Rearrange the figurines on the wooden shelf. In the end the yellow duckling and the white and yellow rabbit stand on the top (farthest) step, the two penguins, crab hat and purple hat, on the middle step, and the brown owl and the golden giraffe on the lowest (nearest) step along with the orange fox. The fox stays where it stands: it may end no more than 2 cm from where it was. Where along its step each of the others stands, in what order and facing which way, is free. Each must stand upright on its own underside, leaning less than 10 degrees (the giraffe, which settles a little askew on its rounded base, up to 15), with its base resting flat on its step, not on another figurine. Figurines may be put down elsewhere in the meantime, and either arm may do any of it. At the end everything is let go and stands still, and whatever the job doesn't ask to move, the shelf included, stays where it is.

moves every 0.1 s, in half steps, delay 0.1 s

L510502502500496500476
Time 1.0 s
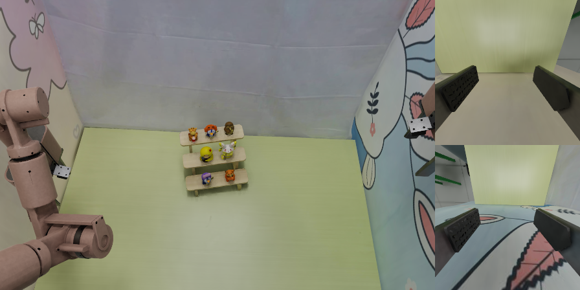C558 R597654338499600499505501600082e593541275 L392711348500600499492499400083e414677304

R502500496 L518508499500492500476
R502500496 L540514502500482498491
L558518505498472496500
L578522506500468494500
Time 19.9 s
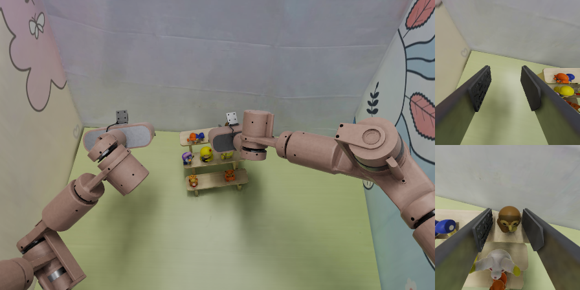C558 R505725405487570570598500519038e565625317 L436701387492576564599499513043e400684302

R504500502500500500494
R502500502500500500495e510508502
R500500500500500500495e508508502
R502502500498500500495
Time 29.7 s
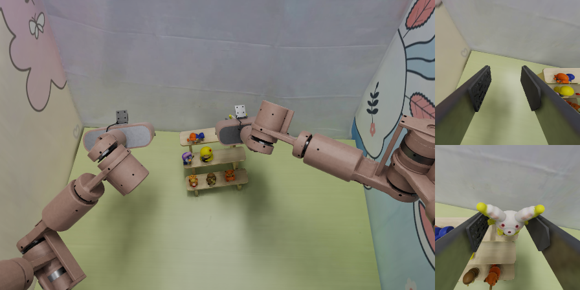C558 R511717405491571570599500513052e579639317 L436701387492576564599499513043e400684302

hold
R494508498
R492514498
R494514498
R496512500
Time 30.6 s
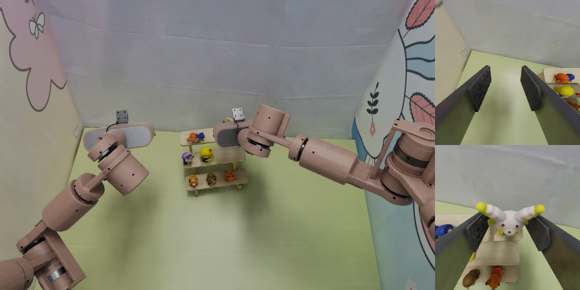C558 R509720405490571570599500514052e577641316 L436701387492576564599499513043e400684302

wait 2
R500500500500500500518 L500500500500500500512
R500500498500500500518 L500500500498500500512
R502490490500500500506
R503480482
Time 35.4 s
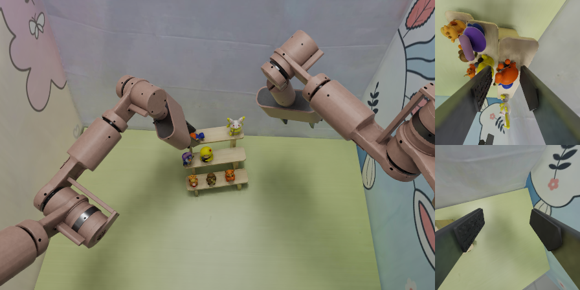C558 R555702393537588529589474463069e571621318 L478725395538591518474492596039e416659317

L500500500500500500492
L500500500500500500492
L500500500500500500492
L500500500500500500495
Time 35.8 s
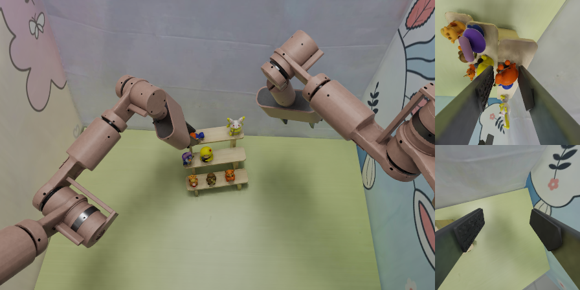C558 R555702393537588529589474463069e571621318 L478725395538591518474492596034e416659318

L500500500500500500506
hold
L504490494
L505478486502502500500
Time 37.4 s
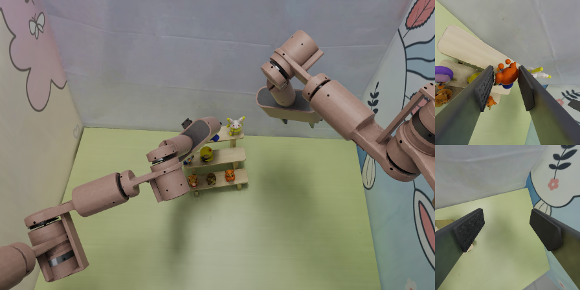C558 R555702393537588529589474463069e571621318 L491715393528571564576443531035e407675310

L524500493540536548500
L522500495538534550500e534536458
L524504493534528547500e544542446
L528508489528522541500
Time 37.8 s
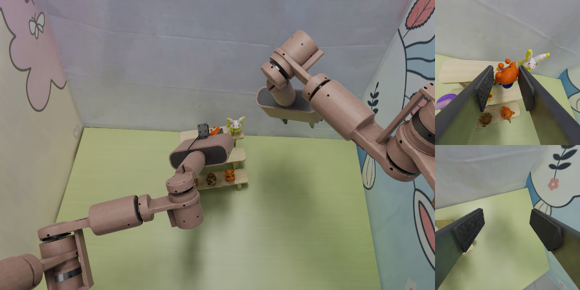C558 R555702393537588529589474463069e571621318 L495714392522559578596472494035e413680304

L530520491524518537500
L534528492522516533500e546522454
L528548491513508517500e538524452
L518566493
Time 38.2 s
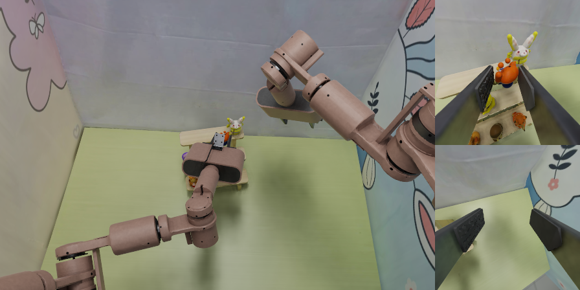C558 R555702393537588529589474463069e571621318 L501718391518550585598500479035e421685296

L508552496
L502530498e517516467
L502512500e515514469
L500508496
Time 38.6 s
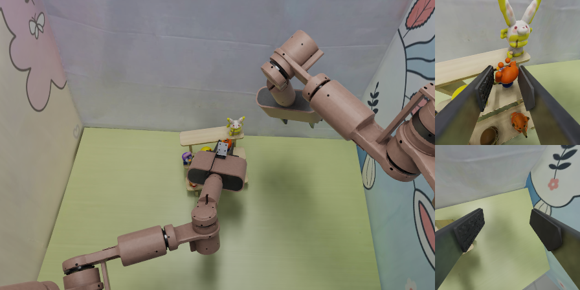C558 R555702393537588529589474463069e571621318 L503727390518549585598501479035e424688290

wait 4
L502502500
L500504500
L500504498
L500506498e511508477
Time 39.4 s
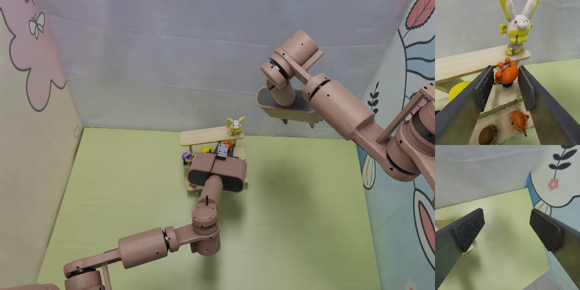C558 R555702393537588529589474463069e571621318 L503728390518549585598501479035e425688288

L500506500e513510475
L502508496
L502506498
L502504500
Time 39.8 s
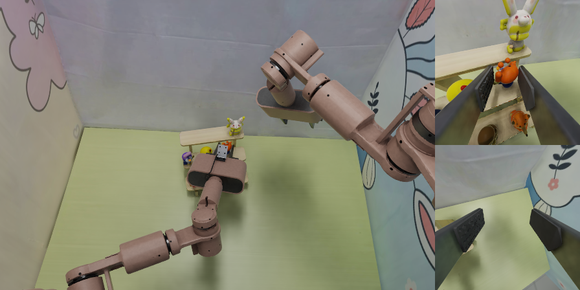C558 R555702393537588529589474463069e571621318 L503729390518549585598501479035e426690285

L500504498
L500504498
L500506500
L502506500
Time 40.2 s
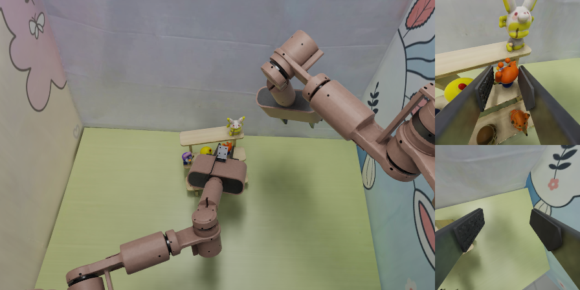C558 R555702393537588529589474463069e571621318 L503730390518549585598501479035e426690285

L500504500e506504490
L500504500e505504488
L500506498
L502506498
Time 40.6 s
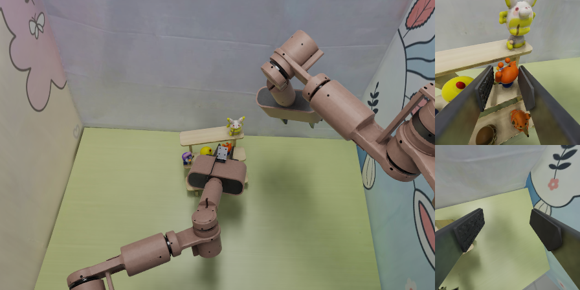C558 R555702393537588529589474463069e571621318 L503731390518549585598501479035e427690284

L502506500
L500504500
L500504500
L500504500
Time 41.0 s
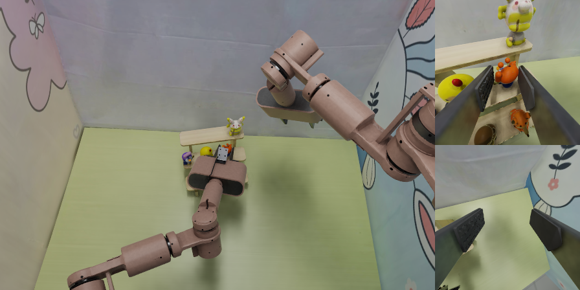C558 R555702393537588529589474463069e571621318 L503732389518549585598501479035e427690284

L500506498
L502506500
L500504500
L500502500
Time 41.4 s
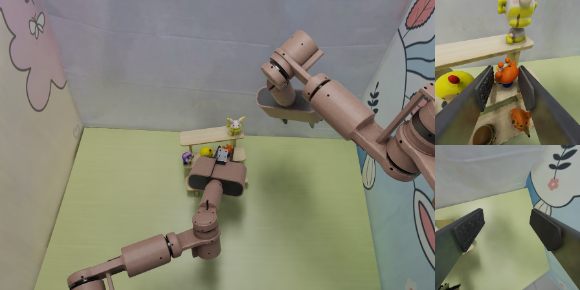C558 R555702393537588529589474463069e571621318 L503733389518549585598501479035e427690283

L500504500
L502504500
hold
L500500500
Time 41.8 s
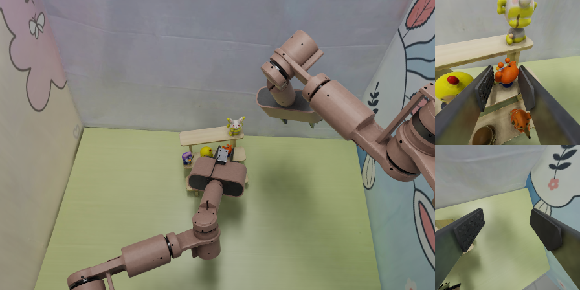C558 R555702393537588529589474463069e571621318 L503733390518549585598501479035e427690283

hold
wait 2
R502500500500500500481 L500500498500500500514
R502500500500500500481 L500500498500500500514
R500500500500500500493 L497492488500500500505
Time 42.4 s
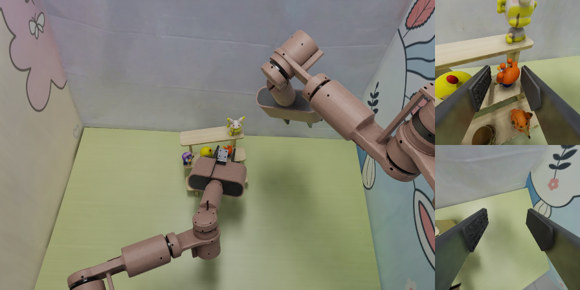C558 R555702393537588529589474463055e571621318 L503733389518549585598501479045e427691283

L495486476
R490504498500496502500 L484474457
R480508495500494504500 L473462441498498500500
R454516490500486506500 L444454446492492498500
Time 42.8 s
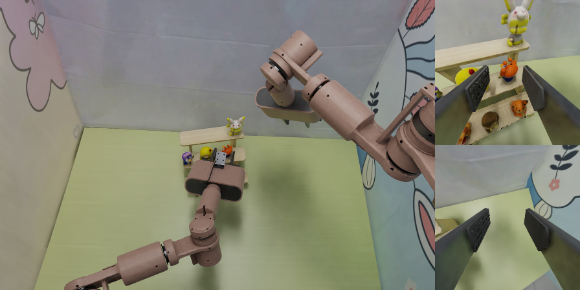C558 R553702393536588529590475464051e571622318 L500728383517549585598501479048e425694279

R431524485502478508500 L420448458488488499500e480526457
R415532480504472510500 L405450478486486499500e483516475
R405536476506468510500 L398454495484484497500
R401538474510468510500 L392454511484484497500
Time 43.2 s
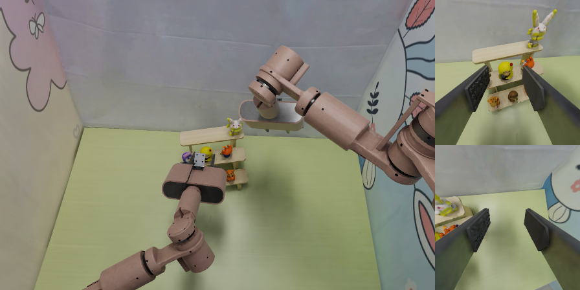C558 R537707390525589537596482480051e573625318 L483718375510557582599500487048e421698273

R401538474513466511500 L393456519484482499500
R401538476515466511500 L393456525484482499500
R403536476517468511500 L395456529484484499500e467474574
R401536474521466513500 L397458533484484499500e458468584
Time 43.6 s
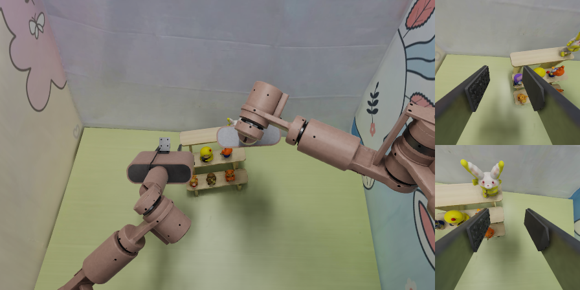C558 R516714385507586551600491503051e575632318 L460710379501567574600499499048e418696279

R401538474525466513500 L396458537486484501500
R411534476523470511500 L413464532488486499500
R421530478521474511500 L431472527490488498500e465468558
R445520482514482509500 L455482518494492500500e460474548
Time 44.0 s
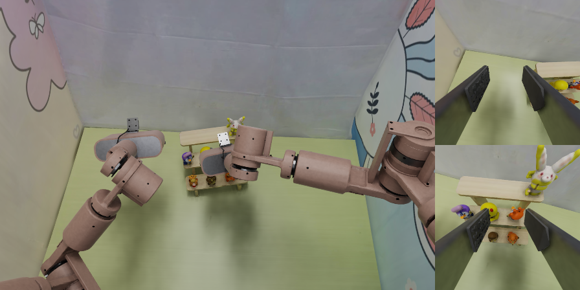C558 R497721381486576564597498523051e576640316 L441703385494575566599499510048e412690292

R467514487508488506500 L467486514498496502500
R486508495504494502500 L484494507
R496504498 L496498502
hold
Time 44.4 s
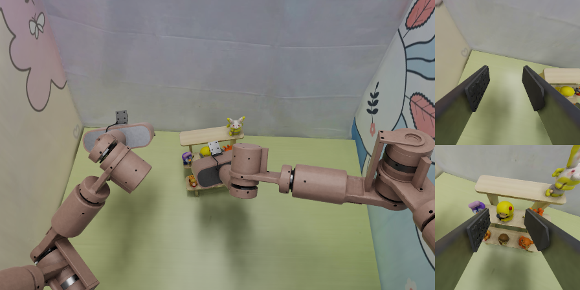C558 R491724380479571567595500531051e575644315 L436701387492576564599499514048e407686298

hold
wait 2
R498508508
R495518516
R493532530
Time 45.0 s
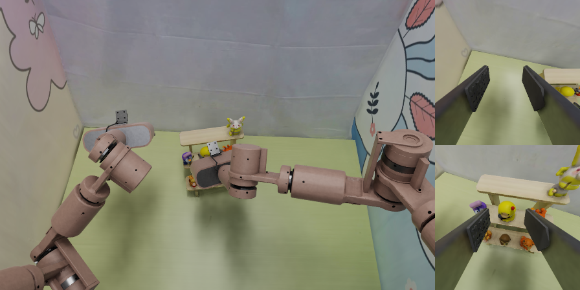C558 R490725380478571567595500531051e574645314 L436701387492576564599499514048e407686298

R490540538
R489538533
R489530525
R491520514
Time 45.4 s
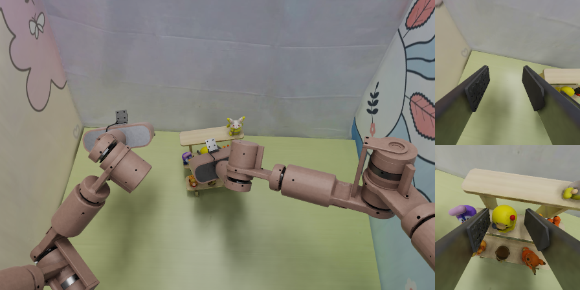C558 R489732388478571567595499531051e570649312 L436701387492576564599499514048e407686298

R494512508e491522488
R498506504e500518492
hold
hold
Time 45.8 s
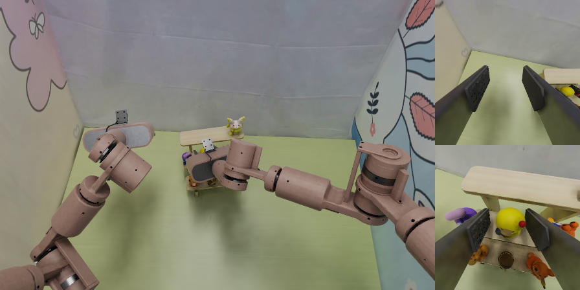C558 R486734389477571567595500532051e567652311 L436701387492576564599499514048e407686298

hold
hold
R502500502500500500481
R506500502500500500481
R506500502500500500493
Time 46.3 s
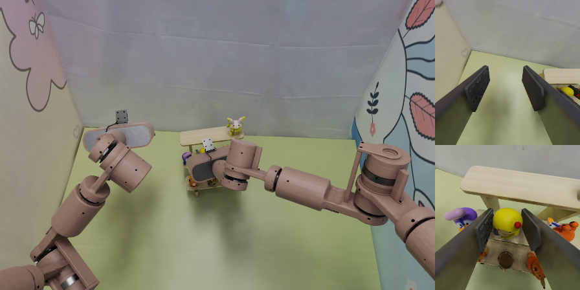C558 R486734389477571567595500532039e567652311 L436701387492576564599499514048e407686298

R502500502500500500494
R502500500500500500494
R500500500500500500494
R502488498500500500504
R502476494
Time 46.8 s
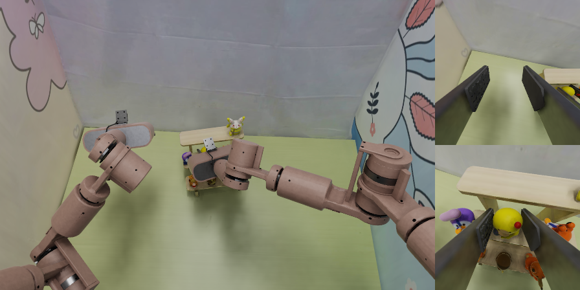C558 R487734389478571567595500532038e569651311 L436701387492576564599499514048e407686298

R506450498
R512426503
R511430526e517470513
R508442546e502476508
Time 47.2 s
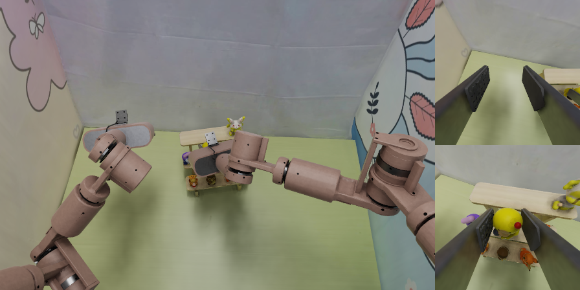C558 R488724389477571566595500532038e572646314 L436701387492576564599499514048e407686298

R502470554
R497494558
R494504540
R493504522
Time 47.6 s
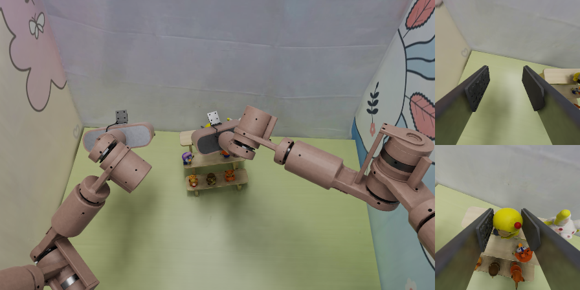C558 R490718401478571567595499531038e570643314 L436701387492576564599499514048e407686298

R496502510
hold
hold
hold
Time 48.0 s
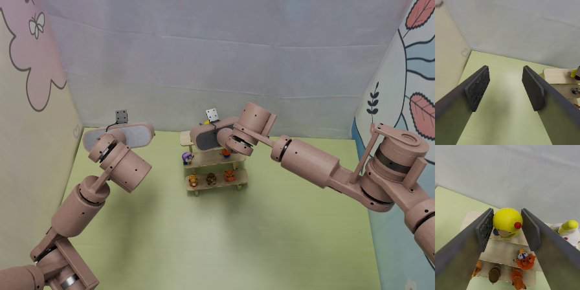C558 R490718403478571567595500531038e568643314 L436701387492576564599499514048e407686298

R498506500
R498512500
R498512500
R498510500
R498508500
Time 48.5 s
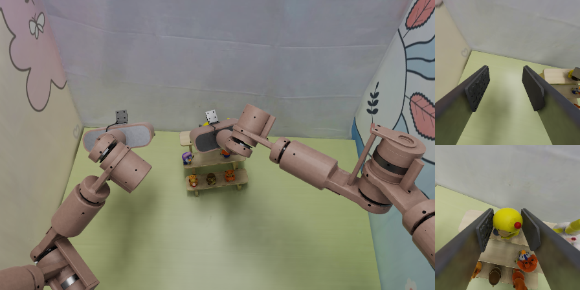C558 R489721403478571567595500531038e567644313 L436701387492576564599499514048e407686298

R500506498
hold
hold
hold
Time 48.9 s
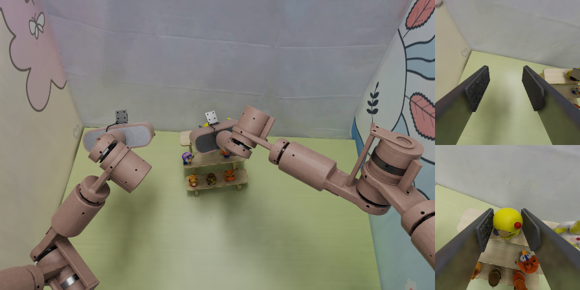C558 R489721402478571567595500531038e566645313 L436701387492576564599499514048e407686298

hold
R500498500500502500518
R500498500500502500518
R502492494500500500506
R505486486
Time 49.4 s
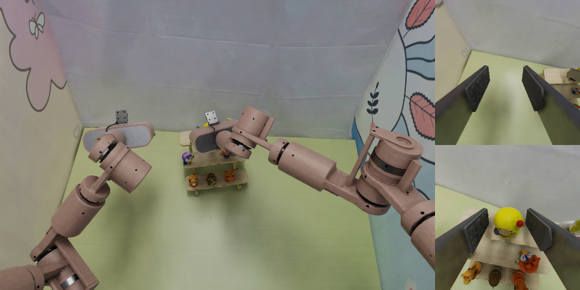C558 R489721402478571567595500531055e567644313 L436701387492576564599499514048e407686298

R511466471
R516448459
R520436455
R522430453
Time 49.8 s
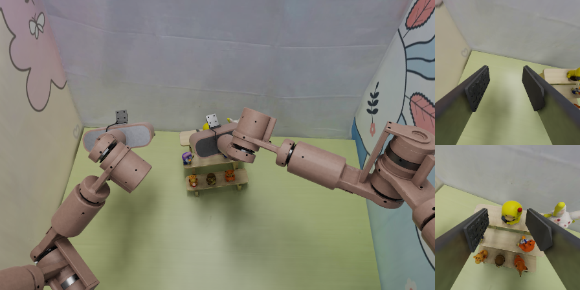C558 R490714394478571566595501531055e573641315 L436701387492576564599499514048e407686298

R518438461
R513450471
R509466484
R506478490
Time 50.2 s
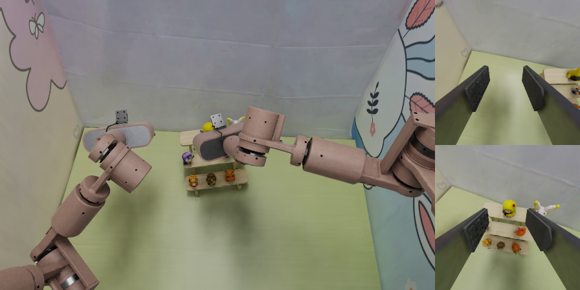C558 R493702386478571566595500531055e580635318 L436701387492576564599499514048e407686298

R504490496
hold
hold
hold
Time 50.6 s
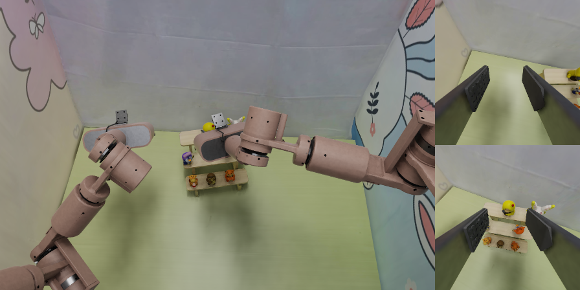C558 R494701385478571567595500531055e581634318 L436701387492576564599499514048e407686298

hold
hold
hold
hold
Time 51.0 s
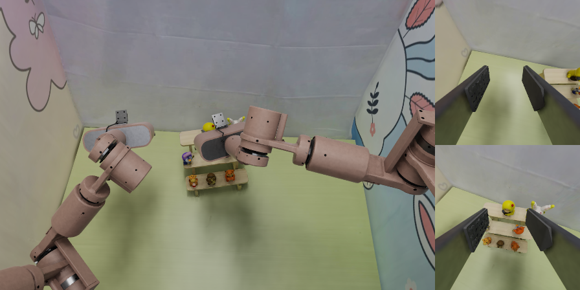C558 R494701385478571567595500531055e581634318 L436701387492576564599499514048e407686298

hold
hold
hold
hold
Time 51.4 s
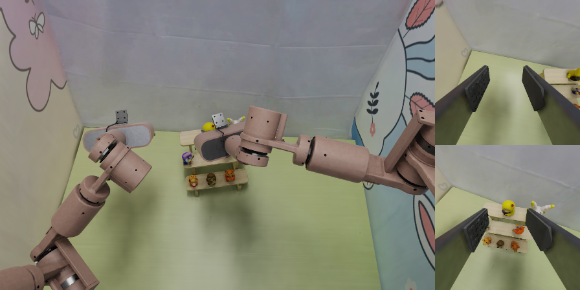C558 R494701385478571567595500531055e581634318 L436701387492576564599499514048e407686298

hold
hold
hold
hold
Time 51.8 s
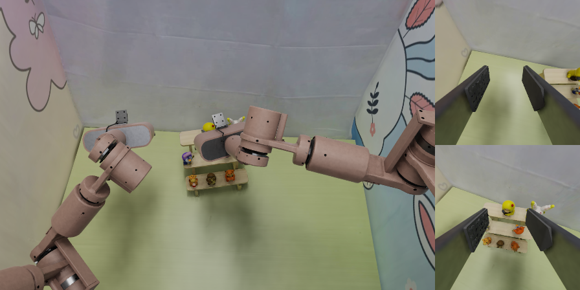C558 R494701385478571567595500531055e581634318 L436701387492576564599499514048e407686298

done
